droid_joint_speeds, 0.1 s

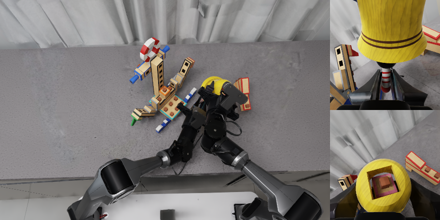R joints 42 81 -65 -70 57 119, 386 -195 190, 86 -31 -41, -47 -78 -41, 76. L joints -60 122 -80 -52 -48 64, 408 -145 87, 90 -42 -8, -41 -80 -45, 12. Camera -6 -8 888, 42 1 -91, -2 -100 -2

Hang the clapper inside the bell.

[-0.03, 0.01, -0.01, 0.00, -0.03, -0.01, 0.64, 0.00, 0.00, 0.00, 0.00, 0.00, 0.00, 1.00]
